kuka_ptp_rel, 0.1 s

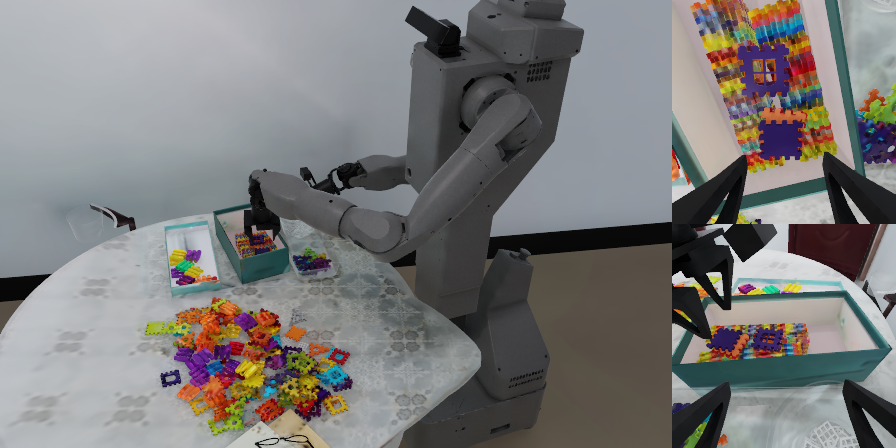R joints 30 -3 -2 125 -4 -27 -1, 449 -246 141, 93 -2 -37, -2 -100 0, 89. L joints 54 11 -71 -74 -24 45 80, 573 -149 118, -2 -15 -99, -98 21 -1, 61. Camera 942 1492 1309, -29 -77 -56, -94 35 0

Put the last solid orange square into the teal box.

L: PTP_REL {A1 -0.87, A2 1.87, A3 1.38, A4 -2.00, A5 0.77, A6 0.81, A7 -0.57}
L: GRIP(62.0)
